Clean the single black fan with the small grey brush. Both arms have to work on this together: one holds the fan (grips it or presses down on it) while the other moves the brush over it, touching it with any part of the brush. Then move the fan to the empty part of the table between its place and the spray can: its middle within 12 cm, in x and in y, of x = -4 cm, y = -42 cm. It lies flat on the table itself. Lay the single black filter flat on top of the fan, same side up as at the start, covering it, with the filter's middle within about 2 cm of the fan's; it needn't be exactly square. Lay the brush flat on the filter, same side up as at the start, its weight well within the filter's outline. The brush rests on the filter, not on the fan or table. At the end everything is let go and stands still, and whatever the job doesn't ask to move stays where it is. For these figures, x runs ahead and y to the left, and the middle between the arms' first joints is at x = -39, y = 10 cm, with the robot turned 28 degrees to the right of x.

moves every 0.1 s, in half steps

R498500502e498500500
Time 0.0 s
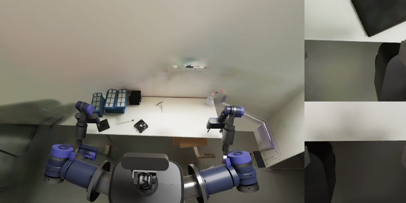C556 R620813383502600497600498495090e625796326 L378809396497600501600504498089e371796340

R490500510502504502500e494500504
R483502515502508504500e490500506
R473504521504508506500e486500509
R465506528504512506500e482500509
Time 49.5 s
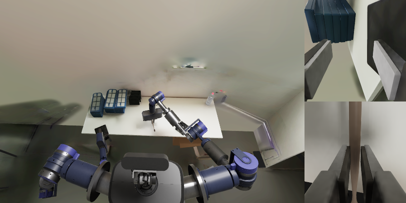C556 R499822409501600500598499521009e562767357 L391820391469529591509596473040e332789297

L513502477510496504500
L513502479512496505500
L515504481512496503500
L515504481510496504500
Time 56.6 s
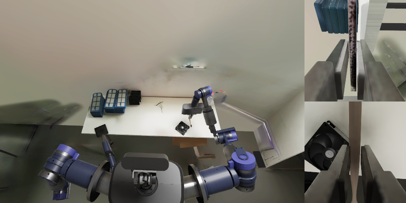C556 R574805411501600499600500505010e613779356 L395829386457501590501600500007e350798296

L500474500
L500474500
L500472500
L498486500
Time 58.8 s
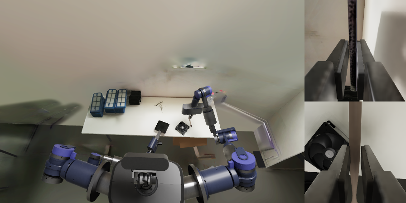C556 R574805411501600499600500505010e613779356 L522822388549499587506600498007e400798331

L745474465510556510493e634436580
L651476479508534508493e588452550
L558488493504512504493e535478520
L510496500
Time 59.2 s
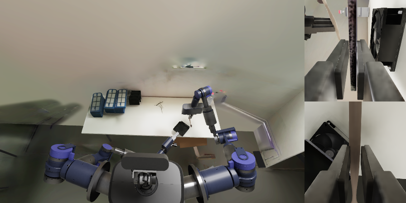C556 R574805411501600499600500505010e613779356 L550818384567498574502600501007e417789341

hold
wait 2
L502508506
L504516510
L507518512
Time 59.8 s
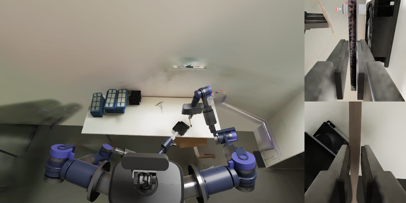C556 R574805411501600499600500505010e613779356 L550821386566498575501600501007e418789341

L507518512
L509516512
L509514512
L511512512
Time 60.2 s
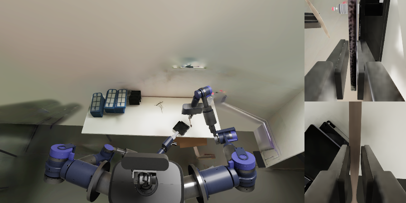C556 R574805411501600499600500505010e613779356 L551825389566498575501600501007e421789340

L513510513
L511504512
L508502508
L504504504500500500514
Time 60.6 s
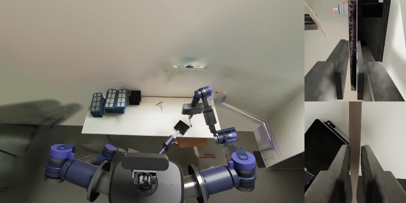C556 R574805411501600499600500505010e613779356 L553825391566498575501600502007e423788340

L502506500500500500505
L500508500500500500510
L500508500500500500509
L500504500
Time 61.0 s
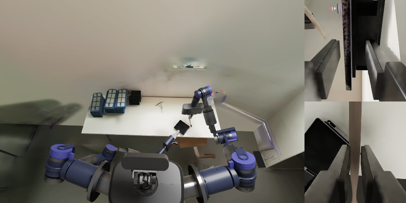C556 R574805411501600499600500505010e613779356 L553826391566498575501600502024e424788339

hold
L494500492
L487500485
L485502481
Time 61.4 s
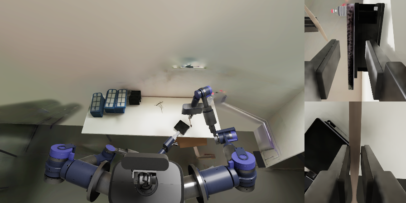C556 R574805411501600499600500505010e613779356 L553826388567498574502600501024e423788339

L483502483
L485498483e484502509
L485496485e484500511
L492498490
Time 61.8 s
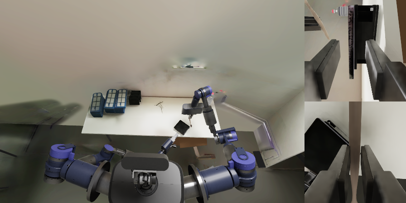C556 R574805411501600499600500505010e613779356 L550826384567498574502600501024e420789340

L492494492500500500505
L487490489500500500505
L487488487500500500505
L487486489
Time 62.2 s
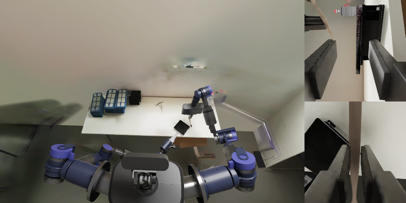C556 R574805411501600499600500505010e613779356 L548823382567498574502600502031e417790341

L487484489500500500505
L487484489500500500505
L489486488500500500506
L489486488
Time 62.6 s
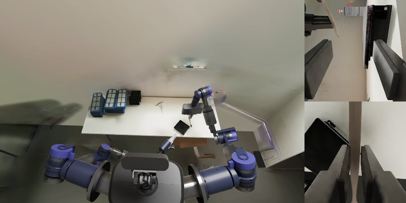C556 R574805411501600499600500505010e613779356 L545820380567498574502600502039e414790342

L494492492
hold
hold
hold
R471526479e485518483
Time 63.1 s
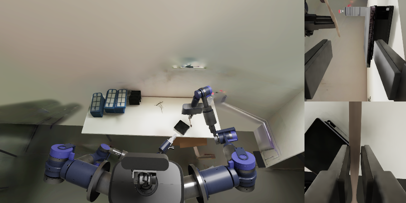C556 R573806410501600499600500505010e612780355 L545819379567498574502600502040e413791342

R413570438e454548450
R398578425e447554440
R448538460e473526469
R490508490
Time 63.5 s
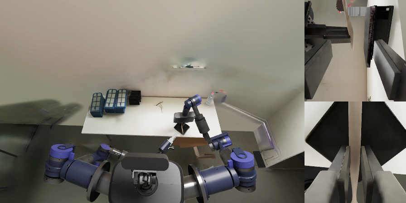C556 R559817399501600498600500506010e605788347 L545819379567498574502600502040e413791342

hold
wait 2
R500506500
R502510502
R504510502
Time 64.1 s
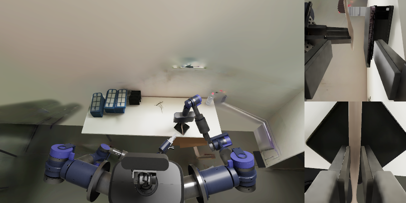C556 R559818400500600499600500506010e605788347 L545819379567498574502600502040e413791342

R504508502
R502508500
R502508500
R502508500
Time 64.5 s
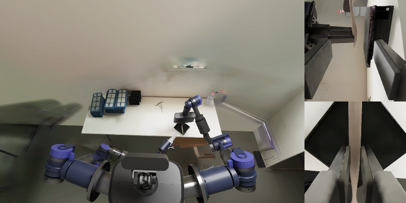C556 R559819400500600499600500505010e606788346 L545819379567498574502600502040e413791342

R502506500
R500504502
R500506502
R502504500
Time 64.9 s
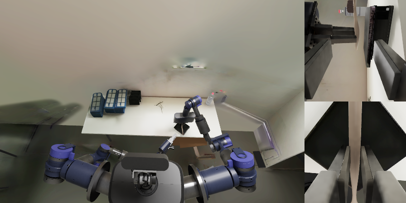C556 R560820400500600499600500505010e606789346 L545819379567498574502600502040e413791342

R502504500
R500506500
R500504500
R500504500
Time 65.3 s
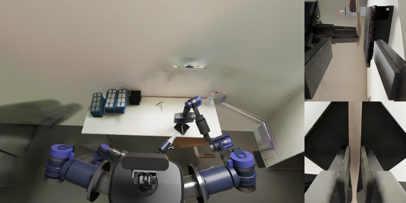C556 R560821400500600499600500505010e606789345 L545819379567498574502600502040e413791342

R500506500
R500506500
R502506500
R502504500
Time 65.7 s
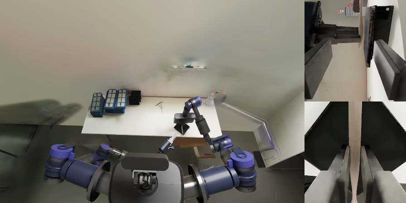C556 R560822400500600499600500505010e606789345 L545819379567498574502600502040e413791342

R500504500
hold
hold
hold
hold
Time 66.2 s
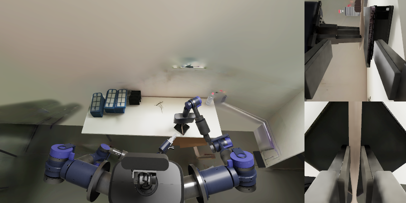C556 R560822400500600499600500505010e606789345 L545819379567498574502600502040e413791342

R500500500500498500514
R500500500500500500514
R500500500500500500506
hold
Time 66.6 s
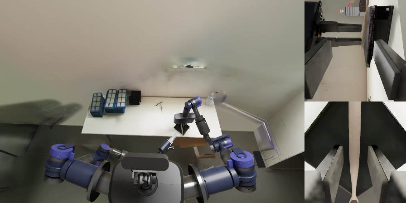C556 R560822400500600499600500506023e606789345 L545819379567498574502600502040e413791342

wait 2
R500492500
R500484500
R500480500500500500505
R500478500500500500505
